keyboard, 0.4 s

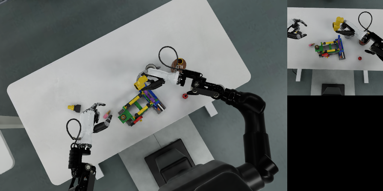R -17 1124 160, -75 -33 -57, -61 3 79, 24, tips -67 134 179, -67 174 195, -65 125 143, -84 131 131, -103 137 120. L -149 1091 56, 79 32 52, -51 -10 85, 45, tips 38 105 195, 41 182 210, 45 124 155, 66 127 146, 87 134 139. Camera 1395, 0 99 11, 100 0 0

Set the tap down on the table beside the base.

R> a7 r1 s3 k2 e1 j2 x24 L> d74 r21 w64 i5 q6 l22 x2
